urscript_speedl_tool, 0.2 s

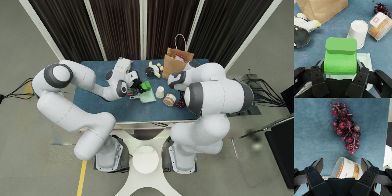R 251 1057 567, -8 99 -8, -4 -8 -100, 76. L -21 1057 635, 63 75 19, 31 -1 -95, 58. Camera 1159, 1 89 46, 100 -1 0

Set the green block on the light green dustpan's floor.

speedl(in_tool([0.118, 0.017, 0.007, -0.01, -0.12, -0.63]), a=5) # right
rq_move(28) # right
speedl(in_tool([-0.024, 0.040, 0.040, 0.01, 0.01, 0.02]), a=5) # left
rq_move(201) # left
